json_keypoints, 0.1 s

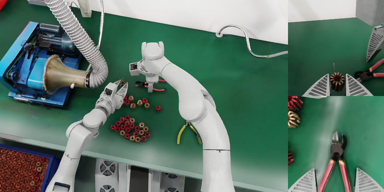R 590 -37 20, 0 0 -100, 100 7 0, 70. L 563 96 71, 77 -28 -57, -34 -94 0, 26. Camera 58 -17 1287, 34 1 -94, 3 -100 1
{"right": {"points": [590.7, -36.6, 139.8, 545.8, -40.2, 19.9, 635.1, -33.8, 19.7]}, "left": {"points": [470.8, 129.8, 139.2, 555.4, 74.5, 70.5, 571.3, 117.7, 70.6]}}

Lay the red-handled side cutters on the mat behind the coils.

{"right": {"points": [590.3, -35.9, 147.4, 544.5, -39.4, 27.5, 635.3, -32.8, 27.3]}, "left": {"points": [472.8, 127.9, 139.0, 558.3, 75.0, 70.5, 572.3, 112.9, 70.5]}}
